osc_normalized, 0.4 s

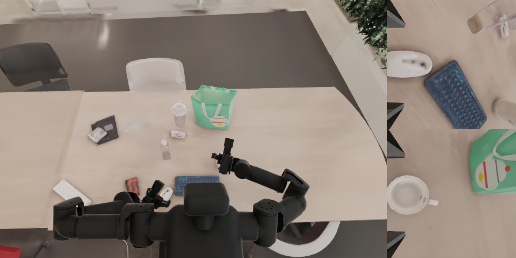R 431 -155 151, 55 -13 -82, -23 -97 0, 107. L 221 210 92, 48 -31 -82, -54 -84 0, 107. Camera -124 45 1414, 51 -1 -86, 0 -100 1

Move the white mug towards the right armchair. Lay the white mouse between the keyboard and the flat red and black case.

[-0.003, -0.008, -0.004, -0.003, 0.004, -0.001, -1.00, 0.000, 0.000, 0.000, 0.000, 0.000, 0.000, -0.99]
